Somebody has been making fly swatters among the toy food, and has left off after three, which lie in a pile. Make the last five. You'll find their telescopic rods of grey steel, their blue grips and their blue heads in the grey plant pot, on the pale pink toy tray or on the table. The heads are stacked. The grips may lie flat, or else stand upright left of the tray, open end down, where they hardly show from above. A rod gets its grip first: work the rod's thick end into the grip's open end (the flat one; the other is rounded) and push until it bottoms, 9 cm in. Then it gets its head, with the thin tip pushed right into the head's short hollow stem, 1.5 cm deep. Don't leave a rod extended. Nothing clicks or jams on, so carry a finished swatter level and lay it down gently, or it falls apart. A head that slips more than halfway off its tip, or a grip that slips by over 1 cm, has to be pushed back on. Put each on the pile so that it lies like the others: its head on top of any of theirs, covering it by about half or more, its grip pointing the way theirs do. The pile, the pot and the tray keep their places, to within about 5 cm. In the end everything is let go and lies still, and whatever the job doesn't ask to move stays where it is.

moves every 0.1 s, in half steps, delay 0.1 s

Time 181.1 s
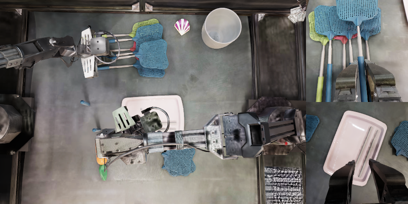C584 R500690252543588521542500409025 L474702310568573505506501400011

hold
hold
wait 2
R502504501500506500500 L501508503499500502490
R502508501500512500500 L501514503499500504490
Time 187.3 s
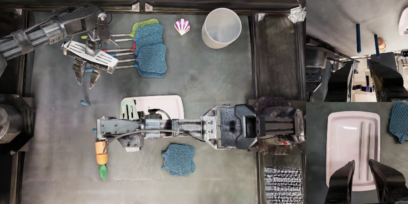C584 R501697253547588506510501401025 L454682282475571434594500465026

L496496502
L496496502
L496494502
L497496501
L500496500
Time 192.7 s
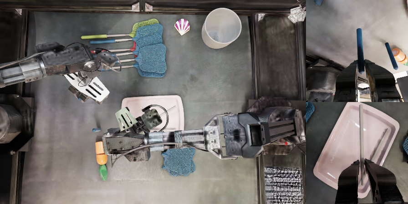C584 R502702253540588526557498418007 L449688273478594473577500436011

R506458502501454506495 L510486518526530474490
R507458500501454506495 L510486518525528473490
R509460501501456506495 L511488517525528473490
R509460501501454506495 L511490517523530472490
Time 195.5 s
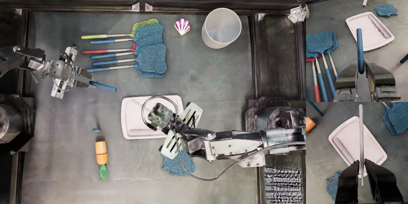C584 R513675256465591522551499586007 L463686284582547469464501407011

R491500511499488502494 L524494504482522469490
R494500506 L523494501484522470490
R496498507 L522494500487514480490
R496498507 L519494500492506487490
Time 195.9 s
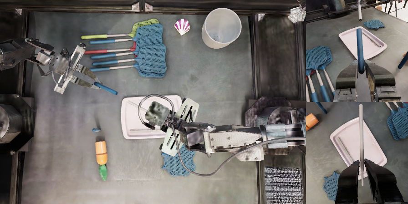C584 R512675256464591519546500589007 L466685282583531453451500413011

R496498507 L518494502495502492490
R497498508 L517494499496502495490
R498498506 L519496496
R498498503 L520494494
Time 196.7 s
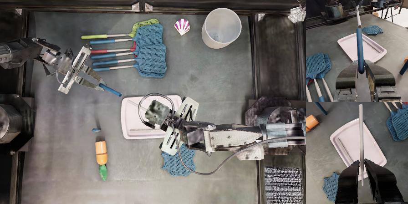C584 R512675257463591520546500589007 L469684281583527452450500413011

L505498503
L507498504
L504500501
hold
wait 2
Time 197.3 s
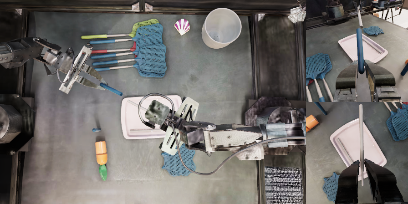C584 R512675257463591520546500589007 L470684282583527452450500413011

hold
L503504495
L507508493
L513516484
L515518481
L511516483
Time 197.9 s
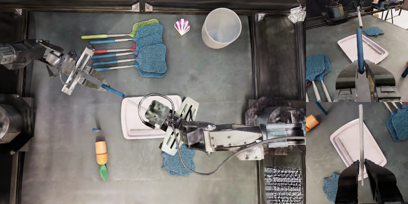C584 R512675257463591520546500589007 L472686280584526452450499413011

L507512485
L508508488
L505508489
L501506491
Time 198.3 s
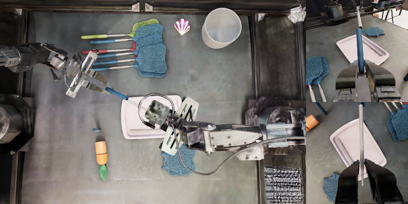C584 R512675257463591520546500589007 L475687278583526452450499413011

L498506496
L497506498
L497504498
L497502498
L495500497
L498498496
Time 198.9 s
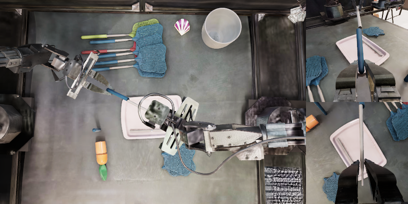C584 R512675257463591520546500589007 L474687278583527452450499413011

L499492497
L498490499
L498488499
L500488500
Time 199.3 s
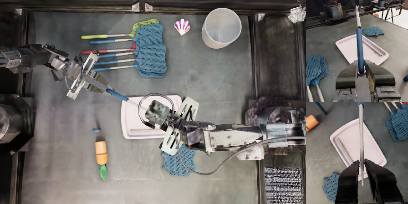C584 R512675257463591520546500589007 L474687277583527452450499413011

L500488500
L500488500
L501488498
L503486499
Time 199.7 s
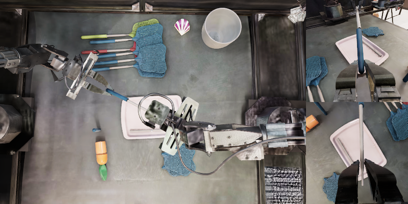C584 R512675257463591520546500589007 L474686277583527452450499413011

L503488499
L504490501
L504490501
L504490501
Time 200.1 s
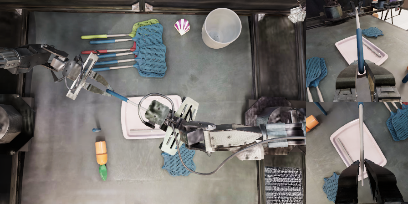C584 R512675257463591520546500589007 L475685277583527451450499413011

L504490501
L503490502
L503490502
L503490502
L502492501
L503492502
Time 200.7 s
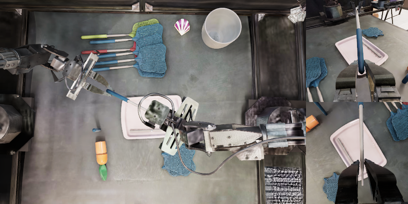C584 R512675257463591520546500589007 L475685277583527452450499413011

L502494501
L502496501
L502496501
hold
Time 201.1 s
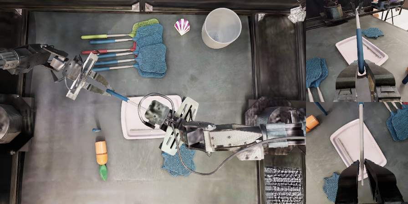C584 R512675257463591520546500589007 L475685277583527452450499413011

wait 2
L502496501503500502490
L499494502505500508490
L496492502509500515490
L496490502511500519490
L494490501514500523490
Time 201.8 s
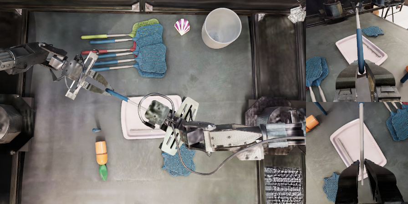C584 R512675257463591520546500589007 L474683277581535453450498413011

L495490504515500524490
L498490503517500525490
L498490503517500525490
L498490503517500525490
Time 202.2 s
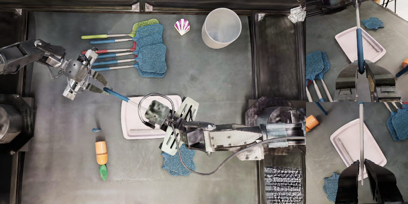C584 R512675257463591520547500589007 L474680277575550457451497413011

L498490503516500523490
L499492504516502523490
L502494504516502523490
L502494504516502523490
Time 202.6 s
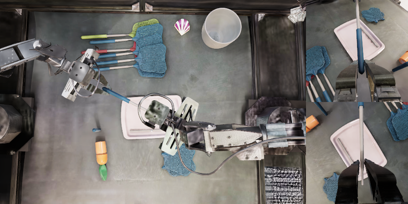C584 R512675257463591520546500589007 L474677277567563460452496413011

L501496506516500520490
R494502506 L502498508514500516490
R487502508503500499494 L502500508511502512490
R477500514510500495494 L502502508507500507490
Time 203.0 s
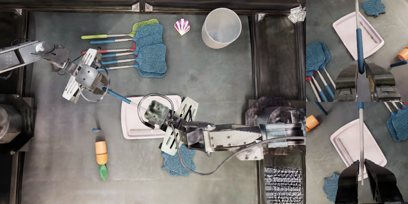C584 R511675257463591520546499589007 L474676276560572464452497413011

R472500518518502490494 L502504508505500503490
R471500515528500487494 L502504508
R474500514531500485494 L502504508
R475500513535500482495 L502506508
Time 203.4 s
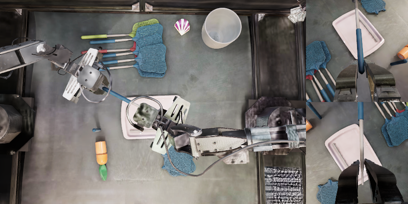C584 R506675260469589533545483588007 L474675277559573465451497413011

R477498514535500482495 L503504507
R476498511535500482495 L501506506
R475498510535500482494 L501504506
R475498510535500482494 L502504504
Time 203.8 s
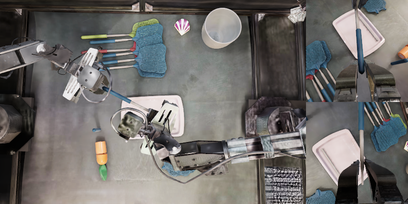C584 R501676263479583552542460581007 L474675277559573465451498413011

R476496508534500484494 L501504503
R475496505531500485494
R473496504530498486495
R476494504523498491495
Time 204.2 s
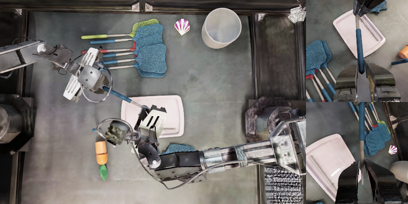C584 R497676266487573567538441571007 L474676277559573466452498413011

R479492503513498494495
R484492499507498497495
R487494498
R492494497
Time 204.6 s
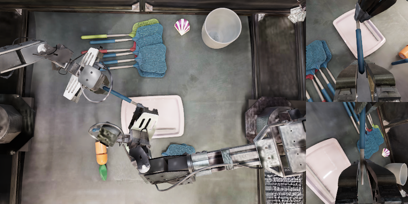C584 R494676267490569571536436568007 L474676277558573466451498413011

R495494497
R494492498 L500498500500498500514
R495494497 L500498500500498500510
R495494497 L500498500500500500507
